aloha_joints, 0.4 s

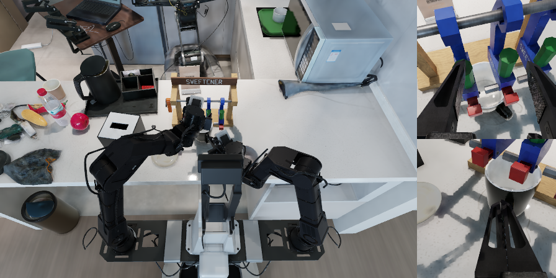R joints 52 117 -37 -64 -21 4, 329 8 133, 82 51 -27, 53 -85 0, 0. L joints -45 107 -66 -18 25 -10, 397 42 215, 88 -27 -40, -29 -96 1, 54. Camera -172 32 904, 55 -2 -84, -1 -100 1
[-0.794, 1.872, -1.149, -0.317, 0.444, -0.182, 0.54, 0.909, 2.036, -0.648, -1.121, -0.361, 0.072, 0.00]

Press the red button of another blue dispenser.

[-0.849, 1.937, -1.307, -0.195, 0.570, -0.250, 0.54, 0.912, 2.030, -0.641, -1.116, -0.349, 0.072, 0.00]
